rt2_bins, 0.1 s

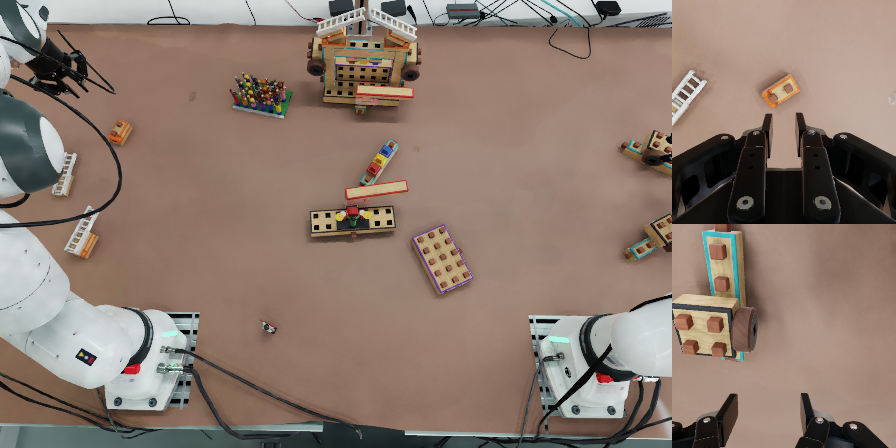R 471 -770 137, 23 36 -90, -89 45 -5, 56. L 583 708 210, 8 1 -100, 64 -77 5, 23. Camera -49 58 1044, 33 1 -95, 1 -100 -1

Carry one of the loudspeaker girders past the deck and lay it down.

0 124 110 124 131 128 126 94 128 128 128 128 128 128 190
